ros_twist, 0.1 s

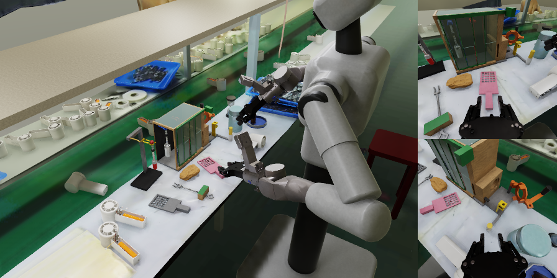R 380 -70 100, 53 45 -72, 64 -77 0, 29. L 295 188 59, 86 -34 -38, -37 -93 0, 37. Camera -187 1022 825, 46 -69 -56, -84 -55 -1

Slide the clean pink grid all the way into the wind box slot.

right_twist: {linear: {x: 0.000, y: 0.000, z: 0.000}, angular: {x: 0.00, y: 0.00, z: 0.00}}
right_gripper: {position: 0.030}
left_twist: {linear: {x: 0.025, y: -0.013, z: -0.062}, angular: {x: 0.00, y: 0.00, z: 0.00}}
left_gripper: {position: 0.037}
